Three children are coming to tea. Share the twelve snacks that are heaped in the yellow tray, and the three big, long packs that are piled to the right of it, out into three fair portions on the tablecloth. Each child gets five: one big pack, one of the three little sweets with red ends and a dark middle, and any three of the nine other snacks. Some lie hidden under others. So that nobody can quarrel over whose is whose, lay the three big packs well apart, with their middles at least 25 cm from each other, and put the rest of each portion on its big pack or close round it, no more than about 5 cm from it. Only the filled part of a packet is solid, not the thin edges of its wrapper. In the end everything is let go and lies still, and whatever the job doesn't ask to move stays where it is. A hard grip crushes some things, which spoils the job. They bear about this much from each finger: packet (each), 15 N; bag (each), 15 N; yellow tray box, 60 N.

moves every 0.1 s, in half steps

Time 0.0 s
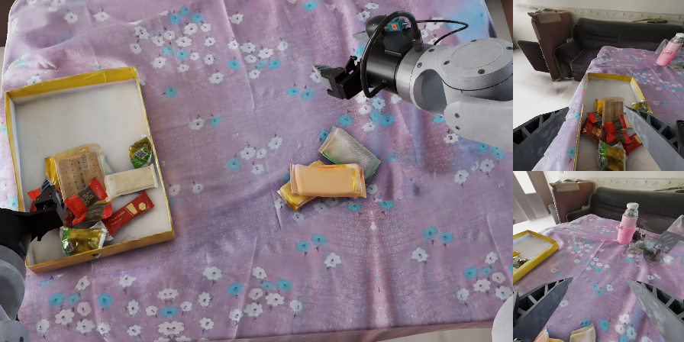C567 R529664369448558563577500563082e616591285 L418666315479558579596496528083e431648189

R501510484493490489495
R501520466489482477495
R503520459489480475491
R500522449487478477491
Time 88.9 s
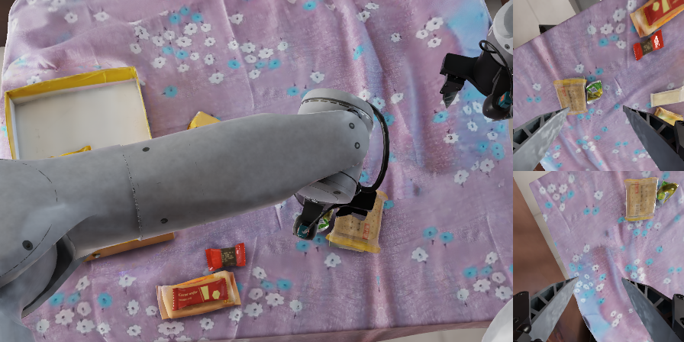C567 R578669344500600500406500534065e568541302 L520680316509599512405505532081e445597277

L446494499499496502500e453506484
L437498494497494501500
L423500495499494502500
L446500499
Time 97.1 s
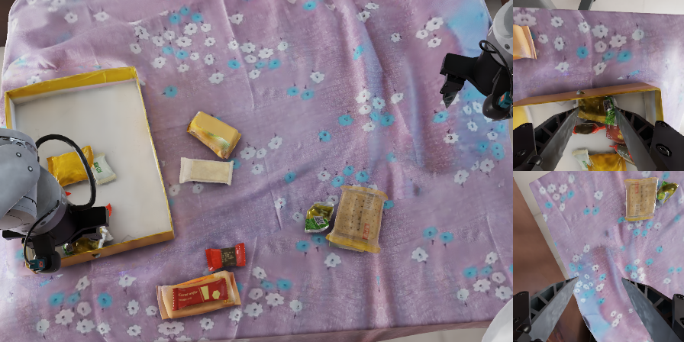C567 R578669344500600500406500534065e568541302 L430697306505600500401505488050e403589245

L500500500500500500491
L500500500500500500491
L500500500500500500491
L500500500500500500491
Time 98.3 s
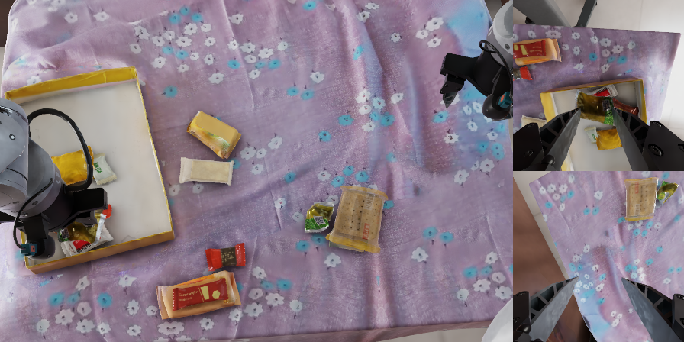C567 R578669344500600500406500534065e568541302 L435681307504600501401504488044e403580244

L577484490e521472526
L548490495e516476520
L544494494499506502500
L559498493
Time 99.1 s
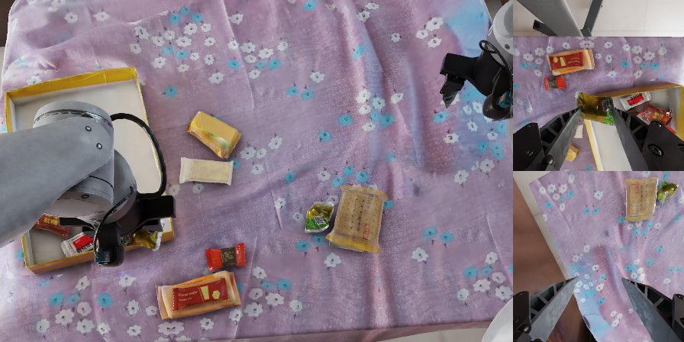C567 R578669344500600500406500534065e568541302 L456680305504600501400504492044e409576252

L578500486498508499500
L551500492498506499500
L551502494500506500500
L564502492500506500500
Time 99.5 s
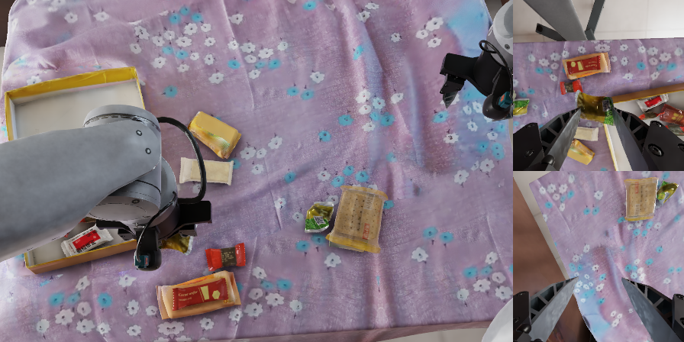C567 R578669344500600500406500534065e568541302 L469680303504600500400504496044e415577259

L578500486499508497500
L576500488500510500500
L576500488500510500500
L570502488498510499500e533518528
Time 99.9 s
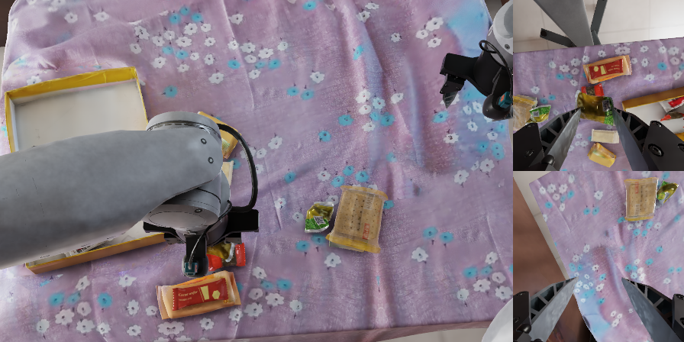C567 R578669344500600500406500534065e568541302 L484680301504600500400504503044e423578266

L567502489498510499500e535520529
L573502489501510498500
L560500491501508498500
L560500491498508499500
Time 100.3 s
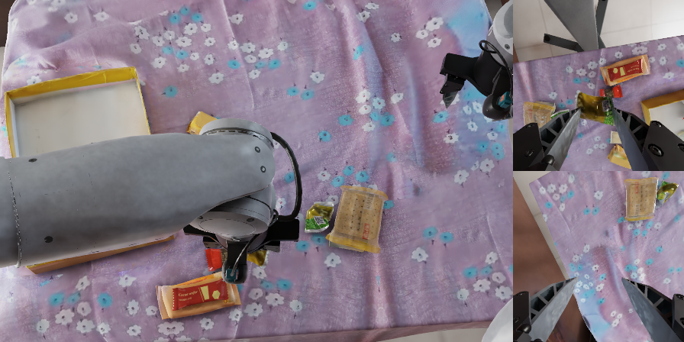C567 R578669344500600500406500534065e568541302 L496680299504600500400504509044e430580271

L568500491500510500500
L553500493500508500500
L551502492500508500500
L562502491500510500500
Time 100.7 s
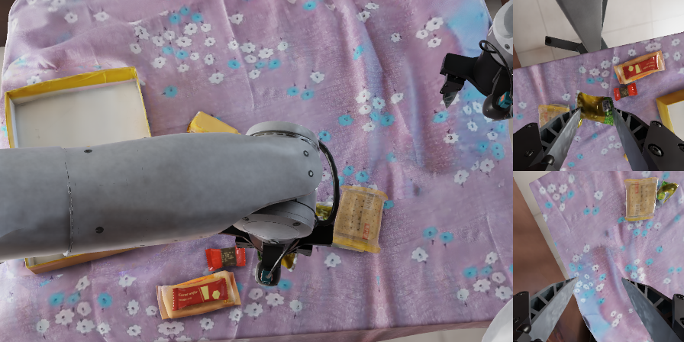C567 R578669344500600500406500534065e568541302 L507680298504600500401504515044e438582275

L574506487498514499500
L569510489500512500500
L563516489500512500500
L558520490501512498500
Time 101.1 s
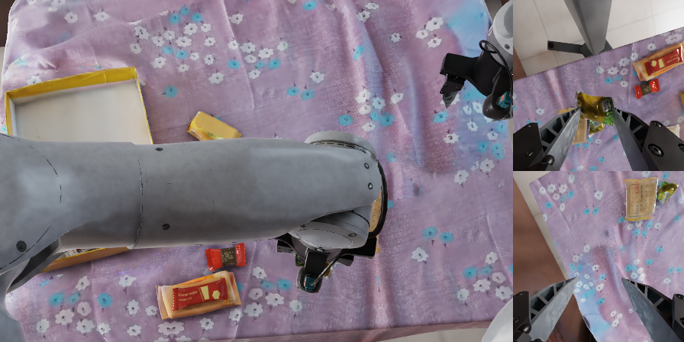C567 R578669344500600500406500534065e568541302 L520682296504600499403504523044e449585279

L551528492499510497500
L545534492498510499500e538544506
L538536494499508502500e532548505
L537536489498508499500
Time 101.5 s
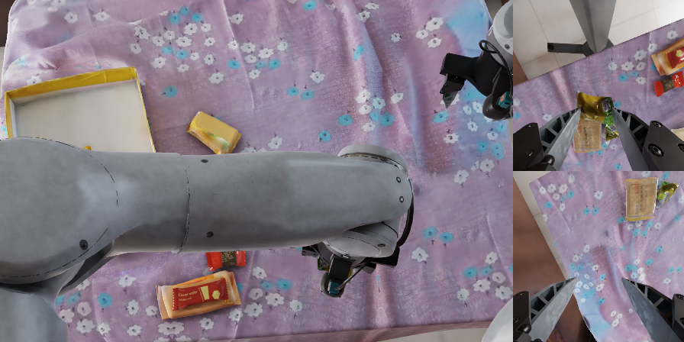C567 R578669344500600500406500534065e568541302 L528689296504600499405504529044e456592280

L533536490498506499500
L528534492500504500500
L518522496e511536497
L510520495e502540494
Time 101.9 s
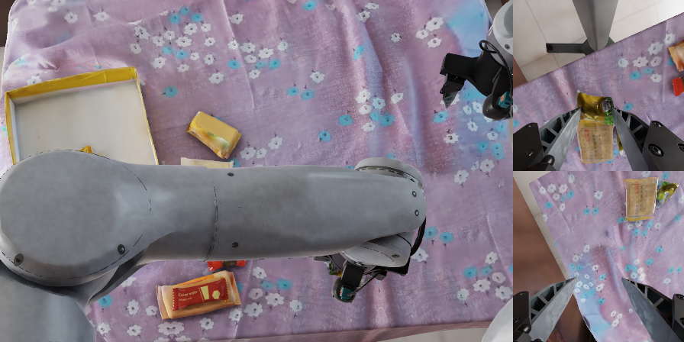C567 R578669344500600500406500534065e568541302 L532694295504600500405504532044e461598280

L510522495
L509522497498502499500
L507514498
L503512497e498530493
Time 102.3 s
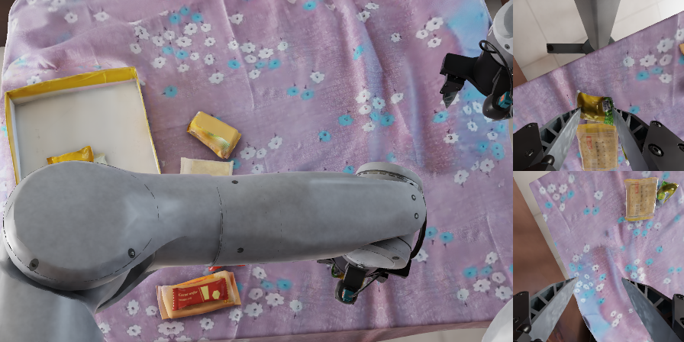C567 R578669344500600500406500534065e568541302 L533698295504600499406504533044e461602279

L501514496e494536492
L504516493
L503514499
L502514501
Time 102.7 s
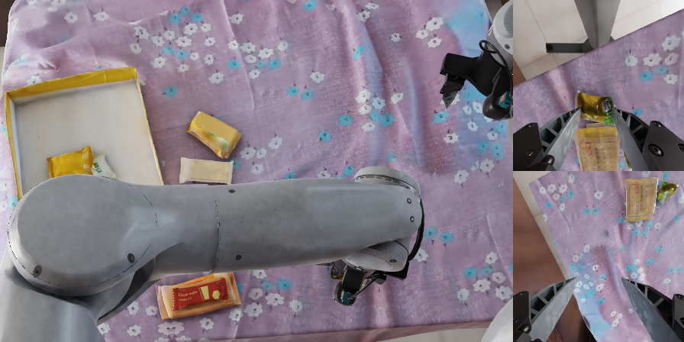C567 R578669344500600500406500534065e568541302 L533701295504600499406504533044e461607278

L501508498e497520495
L503502497e497518495
L504500495
hold
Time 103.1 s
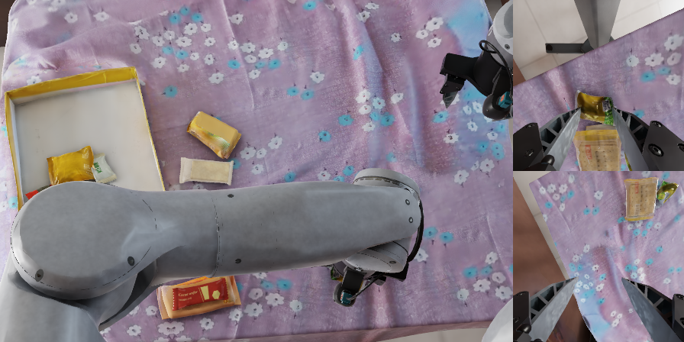C567 R578669344500600500406500534065e568541302 L534701294504600499406504533044e461609278

hold
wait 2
L502500501500500500514
L500500500500500500513
L500498500500500500508
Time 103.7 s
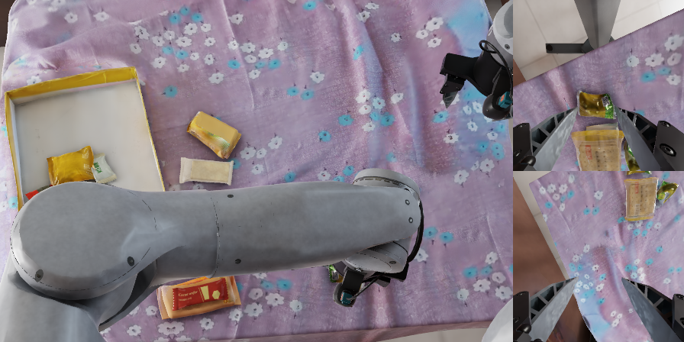C567 R578669344500600500406500534065e568541302 L534701294504600499406504533055e460609278

L500496500
L500476500500496500500e491508497
L497456501497492501500e489498501
L473448506496478501500
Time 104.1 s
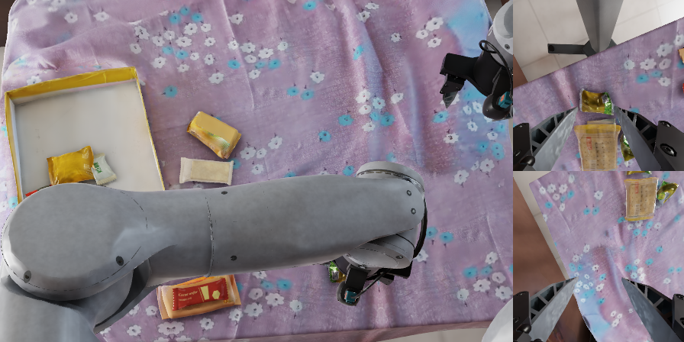C567 R578669344500600500406500534065e568541302 L533697294503600498405504530056e459610277

L440444520496466505500
L426458526496466507500
L431472523496472505500e453452501
L435482518497476503500e458448501
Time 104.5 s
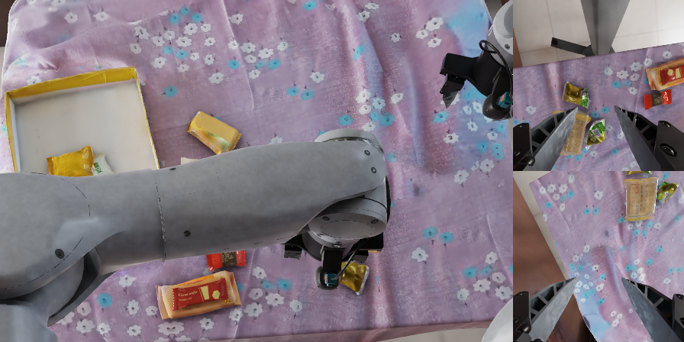C567 R578669344500600500406500534065e568541302 L520688297501600494400502506056e449603277

L426486526498476506500
L425492521496474505500
L430494521496476505500
L432494519496476505500e466462493
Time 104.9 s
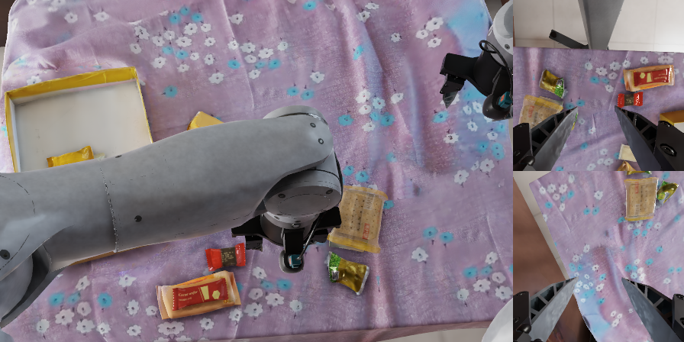C567 R578669344500600500406500534065e568541302 L506687301500600491401499489056e440598276

L430494521496472505500e469458492
L428494524497474508500
L432496521498474506500
L430496519496470505500
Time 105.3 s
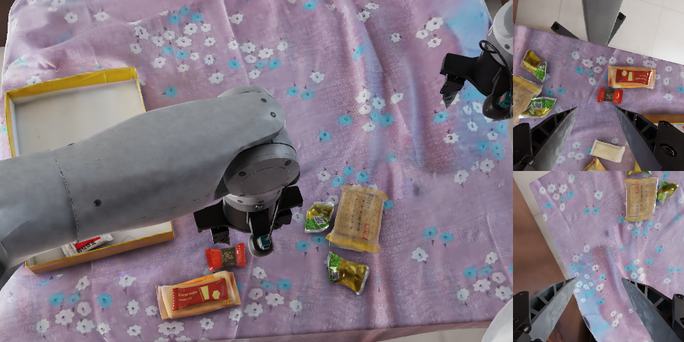C567 R578669344500600500406500534065e568541302 L493686305498599488404495471056e434593274

L442498516496476505500e482474492
L441498518496474505500e485472493
L430496521496470507500
L446496518498476506500
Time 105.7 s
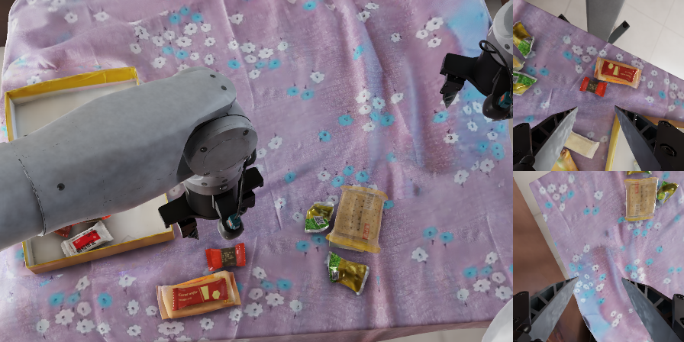C567 R578669344500600500406500534065e568541302 L483685307498599484411491455056e431590272

L448496516496474505500
L438496515494468506500e489482494
L425498521495462509500e488480492
L427496522495462509500
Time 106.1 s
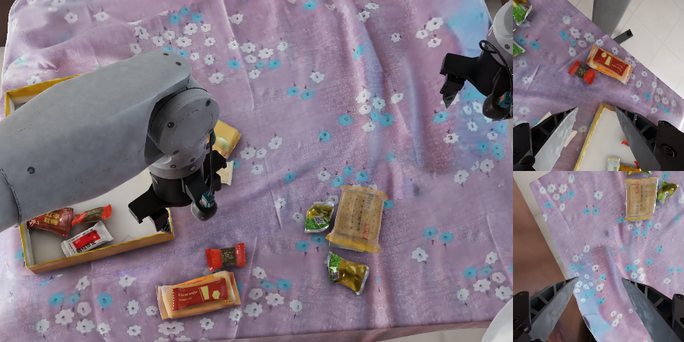C567 R578669344500600500406500534065e568541302 L470685311497598479425484436056e428587270

L432496519494462506500
L437496519496462507500
L442500514494462506500e498490499
L445500513494462506500e504488501
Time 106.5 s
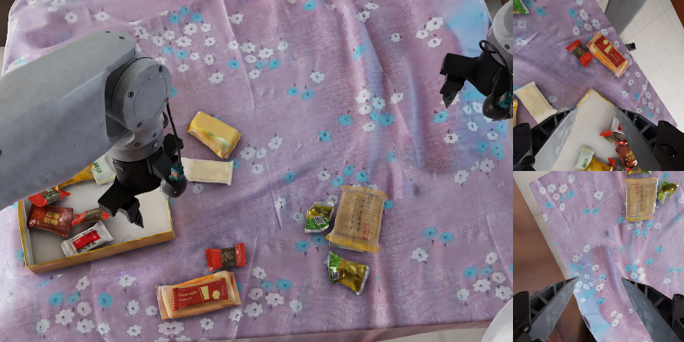C567 R578669344500600500406500534065e568541302 L458684313500597474446478419056e426587269

L440496520495462509500
L446494516495464509500
L451498513496462507500
L454500512494462506500
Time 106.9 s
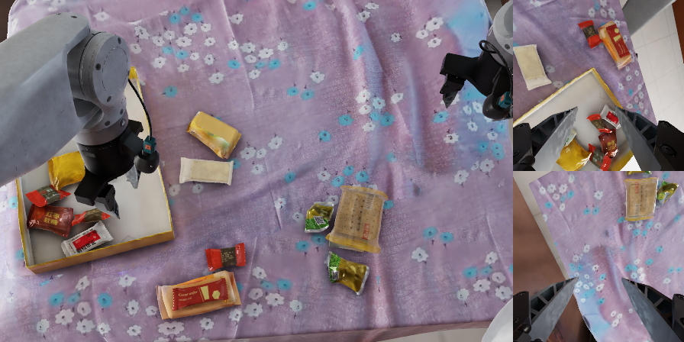C567 R578669344500600500406500534065e568541302 L449683316501596471467473409056e426588269

L454500512494462506500e514502509
L458500511494462506500e518500510
L456498513494464511500
L462498513495466509500
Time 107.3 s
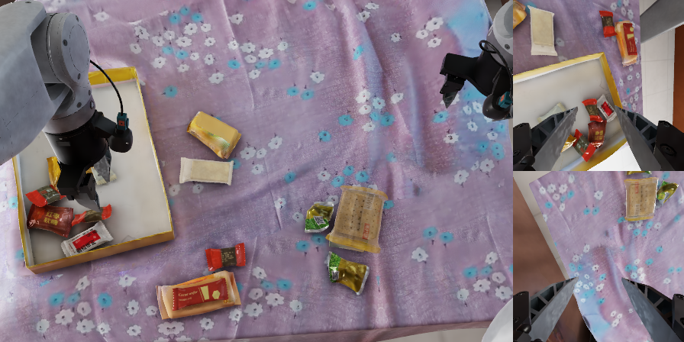C567 R578669344500600500406500534065e568541302 L439683319506594467497467406056e428589271

L479502506497480503500
L481500506497480503500
L482500504495476503500
L481500506497478503500e516504510
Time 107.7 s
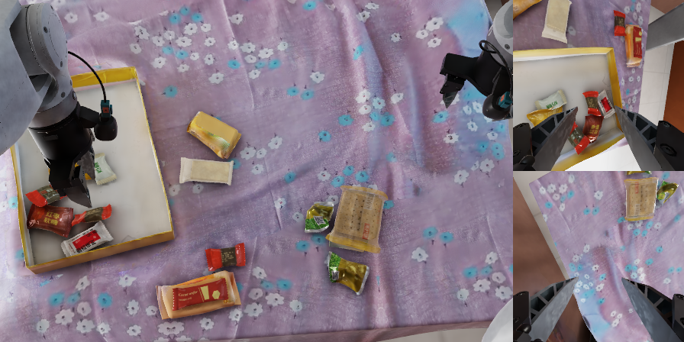C567 R578669344500600500406500534065e568541302 L436683320509594466511465407056e430592271

L489502503499486504500e514496509
L482498504498488506500
L485496508497486503500
L485500506497482503500
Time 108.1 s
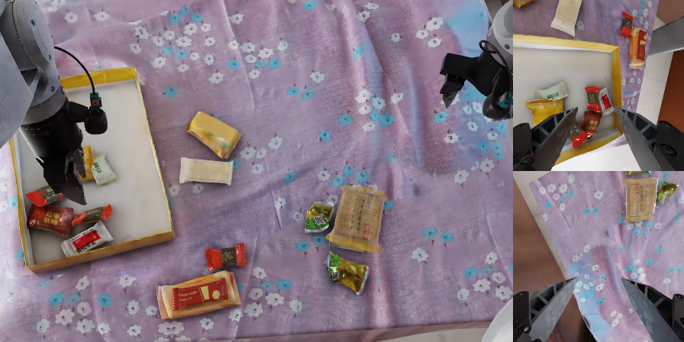C567 R578669344500600500406500534065e568541302 L433683320511593465523463410056e432593273

L488502504499482504500
L491500503499488504500
L496500501
hold
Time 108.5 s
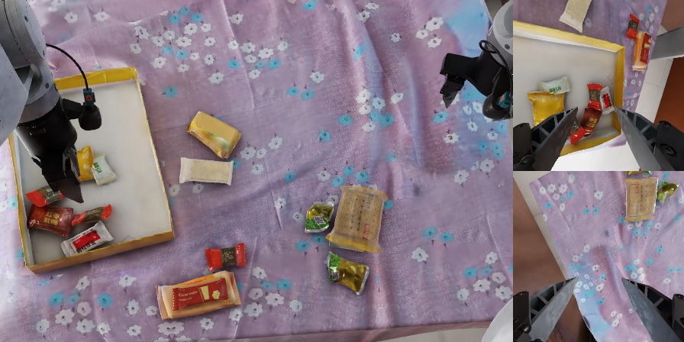C567 R578669344500600500406500534065e568541302 L431683321512593465529463412056e432593272

hold
hold
L503502497513490504495
L508502494526482511495
L508494484528482510491
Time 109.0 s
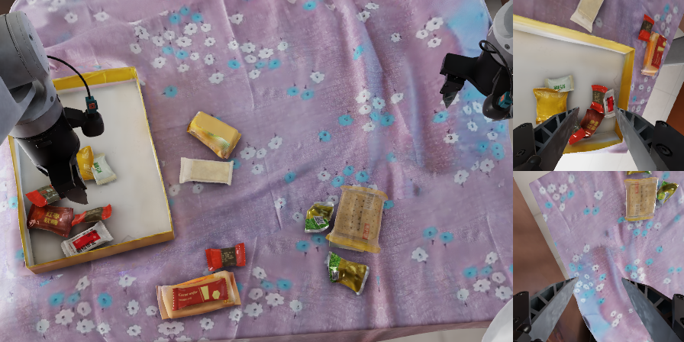C567 R578669344500600500406500534065e568541302 L432684320509597478540476411050e424587268

L512496483528482510493
L513516481515490505500
L514532484
L508542488
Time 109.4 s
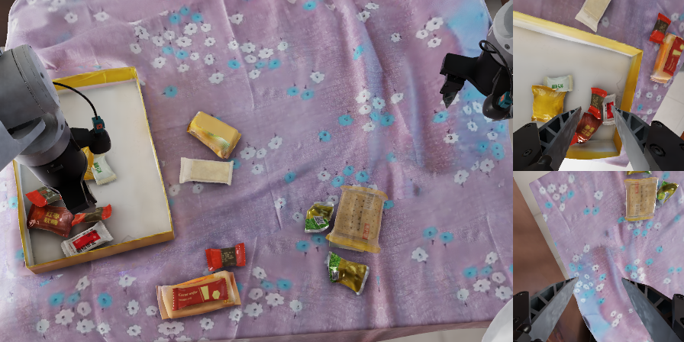C567 R578669344500600500406500534065e568541302 L433687318506599488546486412045e417584262

L506542489
L503526497
L504522499
L503522499
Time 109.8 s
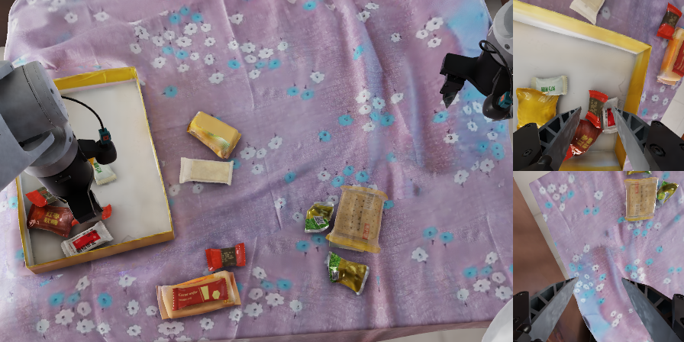C567 R578669344500600500406500534065e568541302 L434694317506599487546486412045e417588262

L503524497
L503516499
L503512499
L503512499
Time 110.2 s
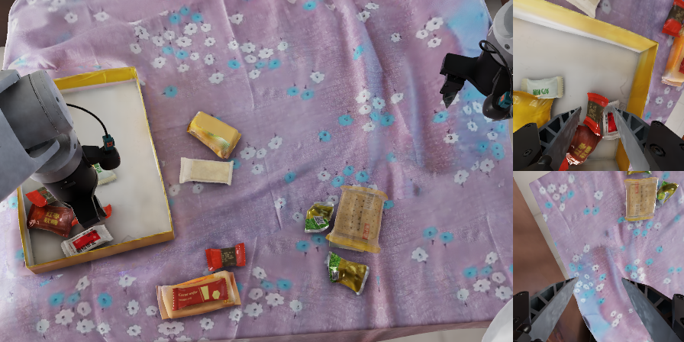C567 R578669344500600500406500534065e568541302 L434698316506599487546486412045e417590262

L503514499
L503516499
L500514500
L500508500
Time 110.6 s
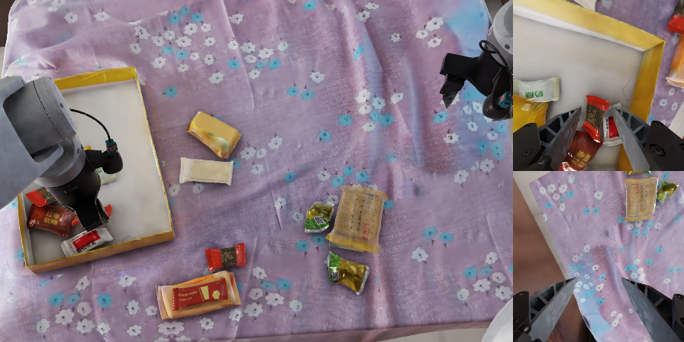C567 R578669344500600500406500534065e568541302 L435700316507599487546486412045e418592263

hold
hold
hold
L500500500502500501495
L500500500500500500495
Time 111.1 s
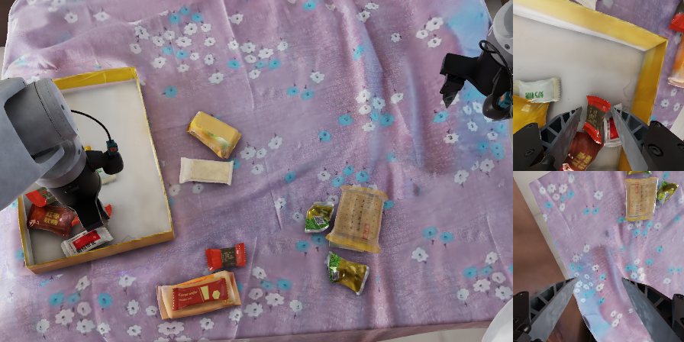C567 R578669344500600500406500534065e568541302 L435701316506599488545486412043e418592263

L501500498500500500491
L499500502500500500491
L500500500500500500491
L500500500500500500491
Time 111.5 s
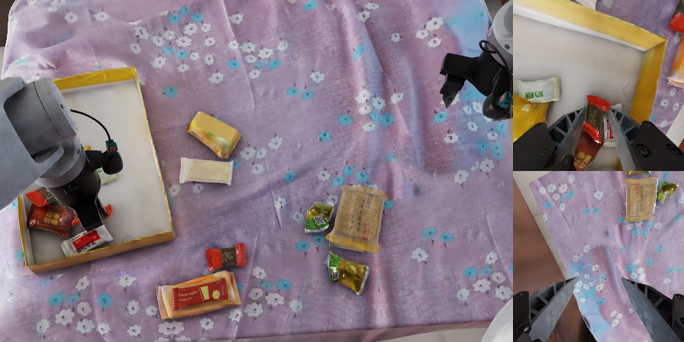C567 R578669344500600500406500534065e568541302 L435701316506599487546486412031e418592263

L500500500500500500491
L500500500500500500491
L500500500500500500491
L500500500500500500491
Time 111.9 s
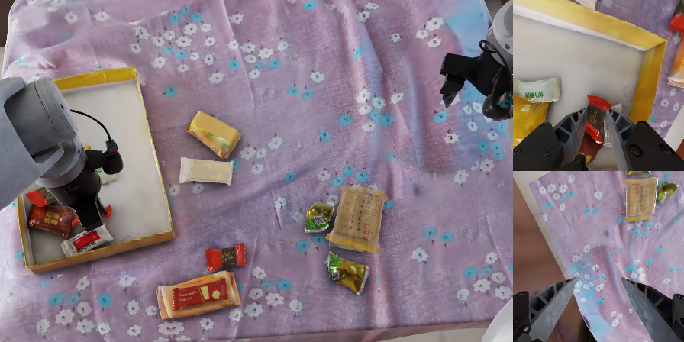C567 R578669344500600500406500534065e568541302 L435701316506599488546486412024e418592263

L500500500500500500495
L500500500500500500495
L500500500500500500495
L500500500500500500506
